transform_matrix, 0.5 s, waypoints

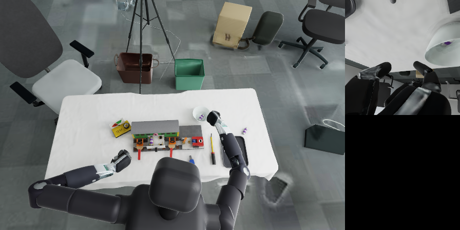R 551 -261 91, 57 -37 -73, 44 89 -10, 38, tips 17 11 127, 21 79 147, 6 39 86, -11 34 83, -29 33 81. L 274 261 150, 80 17 -57, 21 -98 0, 0, tips -34 23 127, -30 57 142, -11 34 85, 6 36 82, 22 39 80. Camera -10 -12 1197, 46 2 -89, 7 -100 2
right matrix: -0.688 0.443 0.575 0.551 0.265 0.891 -0.369 -0.261 -0.675 -0.101 -0.731 0.091; gripper: 0.038; thumb: 0.017 0.011 0.127; index: 0.021 0.079 0.147; middle: 0.006 0.039 0.086; ring: -0.011 0.034 0.083; little: -0.029 0.033 0.081
left matrix: 0.559 0.209 0.803 0.274 0.119 -0.978 0.171 0.261 0.821 0.000 -0.571 0.150; gripper: 0.000; thumb: -0.034 0.023 0.127; index: -0.030 0.057 0.142; middle: -0.011 0.034 0.085; ring: 0.006 0.036 0.082; little: 0.022 0.039 0.080

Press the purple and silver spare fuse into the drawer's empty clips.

right matrix: -0.527 0.558 0.642 0.490 0.348 0.830 -0.436 -0.441 -0.776 -0.006 -0.631 0.051; gripper: 0.046; thumb: 0.017 0.012 0.127; index: 0.021 0.078 0.147
left matrix: 0.558 0.210 0.803 0.274 0.119 -0.978 0.173 0.261 0.821 -0.001 -0.571 0.150; thumb: -0.034 0.022 0.127
